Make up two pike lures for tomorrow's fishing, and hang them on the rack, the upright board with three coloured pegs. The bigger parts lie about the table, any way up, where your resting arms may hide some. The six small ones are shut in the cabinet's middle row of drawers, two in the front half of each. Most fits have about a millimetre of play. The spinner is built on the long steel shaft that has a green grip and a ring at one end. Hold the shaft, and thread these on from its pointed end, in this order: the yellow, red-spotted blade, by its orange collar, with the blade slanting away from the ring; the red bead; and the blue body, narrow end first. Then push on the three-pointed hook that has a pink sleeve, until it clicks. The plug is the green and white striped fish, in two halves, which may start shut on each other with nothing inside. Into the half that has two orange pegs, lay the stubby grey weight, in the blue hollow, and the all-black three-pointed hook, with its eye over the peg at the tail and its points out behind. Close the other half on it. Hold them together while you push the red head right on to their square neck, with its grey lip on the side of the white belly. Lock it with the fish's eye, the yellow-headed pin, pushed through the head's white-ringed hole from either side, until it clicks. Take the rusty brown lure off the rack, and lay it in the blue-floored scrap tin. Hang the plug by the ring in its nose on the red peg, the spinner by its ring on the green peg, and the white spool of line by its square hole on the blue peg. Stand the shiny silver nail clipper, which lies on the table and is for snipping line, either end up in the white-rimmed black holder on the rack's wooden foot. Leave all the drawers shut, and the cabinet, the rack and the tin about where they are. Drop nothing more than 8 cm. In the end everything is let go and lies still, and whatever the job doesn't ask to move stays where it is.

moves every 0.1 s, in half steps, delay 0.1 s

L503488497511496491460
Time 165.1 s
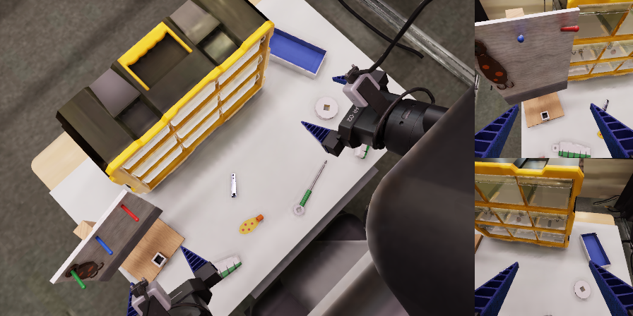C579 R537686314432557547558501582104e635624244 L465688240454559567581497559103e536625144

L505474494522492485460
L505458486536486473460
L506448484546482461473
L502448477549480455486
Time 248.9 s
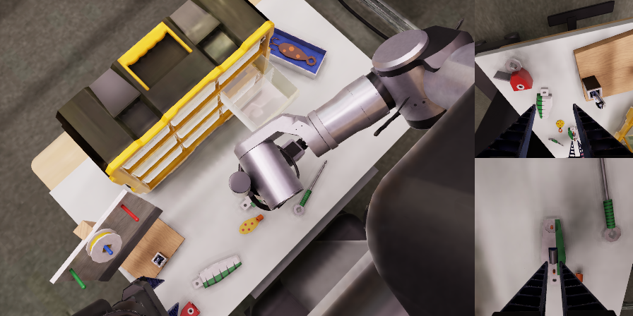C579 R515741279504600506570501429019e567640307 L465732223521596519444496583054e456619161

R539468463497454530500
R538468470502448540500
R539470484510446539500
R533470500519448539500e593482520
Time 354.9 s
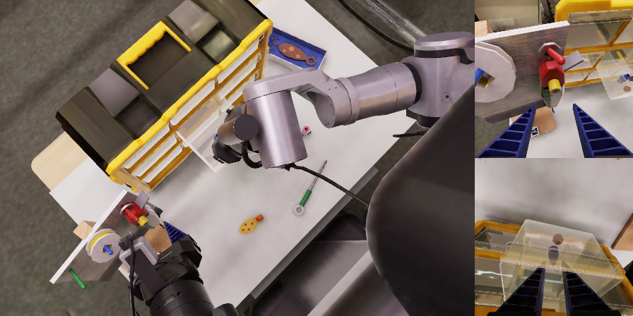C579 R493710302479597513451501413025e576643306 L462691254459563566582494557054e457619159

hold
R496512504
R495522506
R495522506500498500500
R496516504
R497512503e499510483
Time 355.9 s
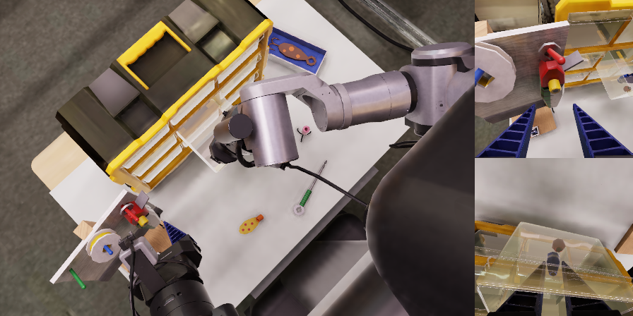C579 R491716303478597512452500412025e575645303 L462691254459563566582494557054e457619159

R497510503
R499506501
hold
hold
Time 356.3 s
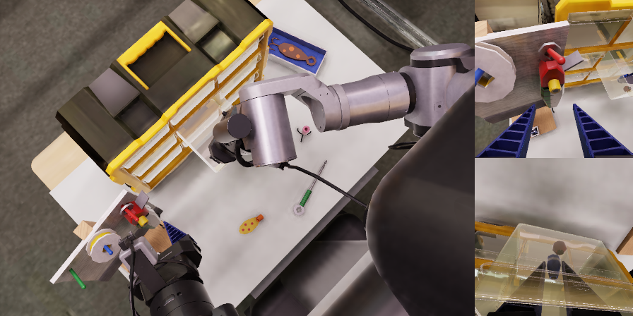C579 R491717303478597512452500413025e575645303 L462691254459563566582494557054e457619159

hold
hold
R499500501500500500475
R499500501500500500475
R500500500500500500481
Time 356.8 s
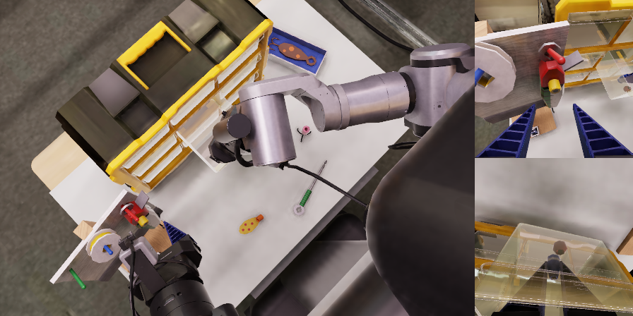C579 R491717303478597513452501412019e575645303 L462691254459563566582494557054e457619159

R500500500500500500481
R500500500500500500481
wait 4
R500476500
R500452500
R494424500
R497410500
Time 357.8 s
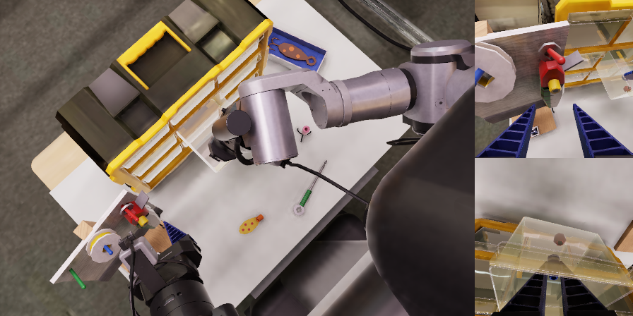C579 R491711303479597513452501412019e575644305 L462691254459563566582494557054e457619159

R494410495498492509490
R495418490498486514490
R500430479495470526490
R504440466493456537490
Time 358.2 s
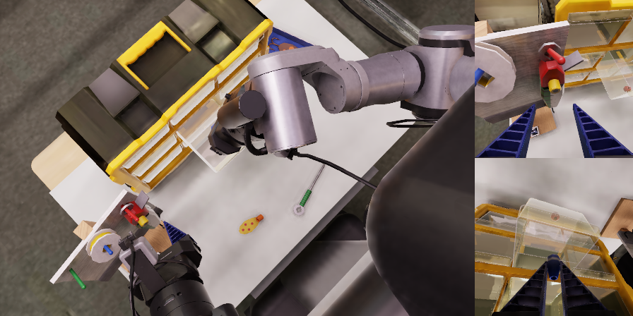C579 R490694301470595509460496408019e578641309 L462691254459563566582494557054e457619159

R514450461499456540490e612492508
R515454457502456542490e613488498
R521462454508456542490
R526468456512458543490
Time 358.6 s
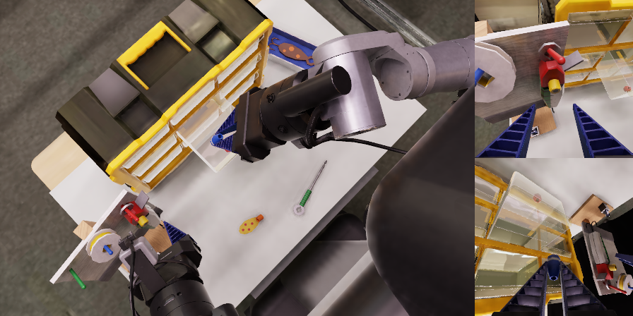C579 R492683293442582494496490401019e600638311 L462691254459563566582494557054e457619159

R532478448520458546490
R537488447527460544490
R543500444536464544490
R543508450543466545490
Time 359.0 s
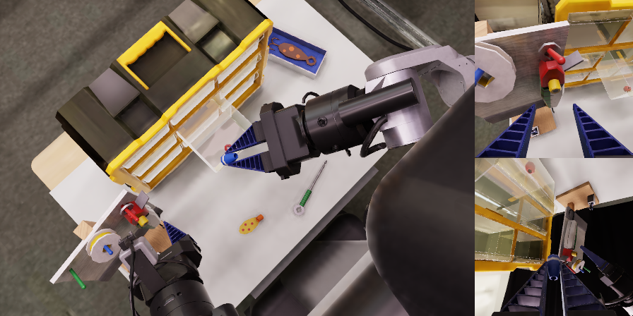C579 R497677283420559486528515405019e620630308 L462691254459563566582494557054e457619159

R549524450550470540490
R548532457560474538490
R546544458565476535490
R545552465572476534490
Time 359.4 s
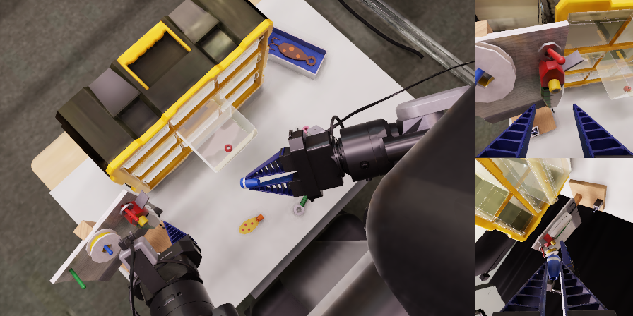C579 R506680273408536486535563431019e631629297 L462691254459563566582494557054e457619159

R543562477576478529490
R540570483580478525490
R538578491583478519490
R534584499583476516490
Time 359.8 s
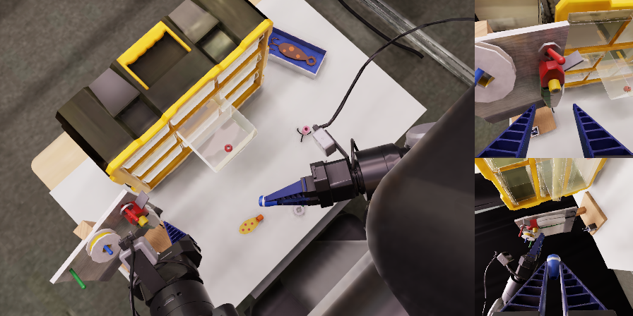C579 R514692267404522485524596488019e632634281 L462691254459563566582494557054e457619159

R527590506583472511490
R523596513582472505490
R516598521578468501490
R514602523575466495490
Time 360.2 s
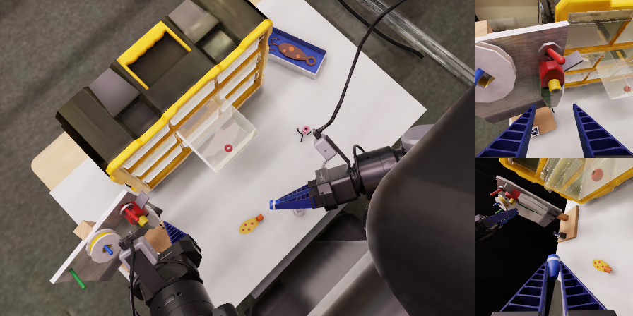C579 R519711267406526478512585552019e627639277 L462691254459563566582494557054e457619159

R506604535570464491490
R503610538564462486490
R498600541549466485490
R494588536538472486490
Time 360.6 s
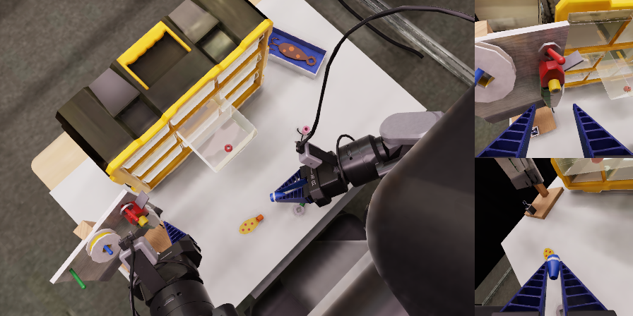C579 R521733274416546471496548587019e617644283 L462691254459563566582494557054e457619159

R497564521521486492490
R500544506
R504528501
R500516506
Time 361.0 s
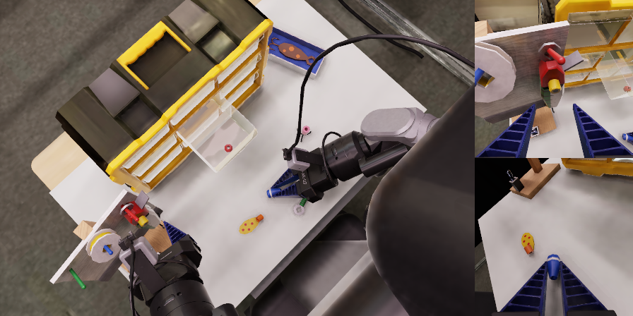C579 R520746277421553469489537592019e608648286 L462691254459563566582494557054e457619159

R499506504
hold
hold
hold
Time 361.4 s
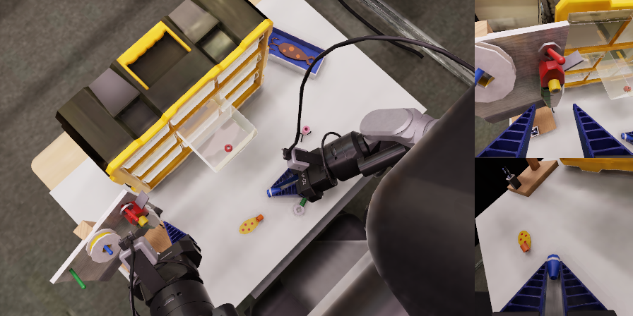C579 R520747278421553470490537592019e606649286 L462691254459563566582494557054e457619159

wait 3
R500500500500500500514
R500500500500500500514
R500500500500500500511
hold
hold
